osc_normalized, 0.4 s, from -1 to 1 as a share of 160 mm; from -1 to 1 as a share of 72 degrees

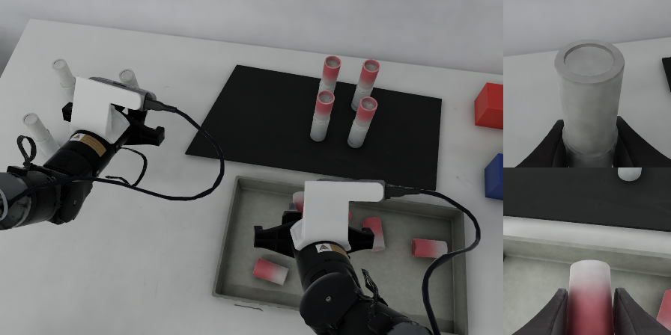R 359 -37 64, 73 19 -66, 18 -98 -9, 24. L 494 232 77, 92 -13 -38, -14 -99 0, 23. Camera 91 -12 681, 47 8 -88, 17 -99 0

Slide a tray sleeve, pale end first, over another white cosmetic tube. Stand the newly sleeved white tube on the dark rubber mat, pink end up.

[-0.074, 0.038, 0.387, 0.401, 0.238, -0.039, 0.70, -0.171, -0.426, 0.082, 0.113, -0.053, -0.239, 0.76]
